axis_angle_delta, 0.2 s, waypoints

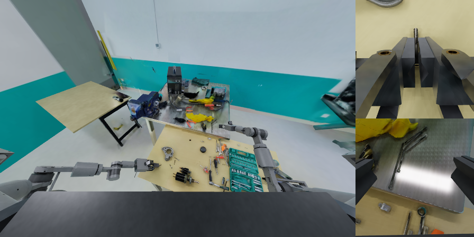R 745 -441 223, 74 1 -67, -1 -100 -2, 74. L 443 198 19, 23 -67 -70, -95 -32 0, 4. Base. Camera 105 1 959, 71 1 -71, 0 -100 -1

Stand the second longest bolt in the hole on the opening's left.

right position: 0.0 0.0 0.0
left position: -0.1 -0.1 1.6; rotation: 0.43 0.83 -0.34 0.4; gripper: 0.0
base: 0.0 0.0 0.0
